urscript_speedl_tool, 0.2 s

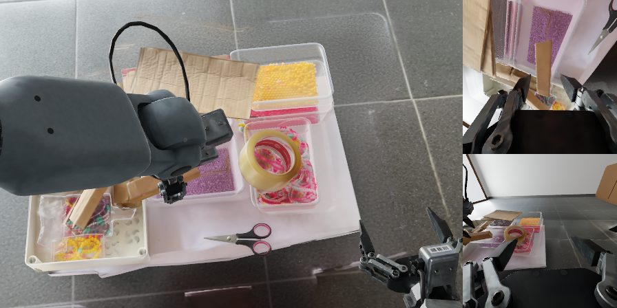R 236 805 320, -17 26 95, 98 -1 18, 101. L -113 890 419, -12 96 26, 40 29 -87, 56. Camera 1199, 0 89 46, 100 0 0

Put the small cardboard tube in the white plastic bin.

speedl(in_tool([0.000, 0.000, 0.000, 0.00, 0.00, 0.00]), a=5) # right
rq_move(0) # right
speedl(in_tool([0.005, 0.006, 0.080, 0.00, 0.00, -0.03]), a=5) # left
rq_move(113) # left
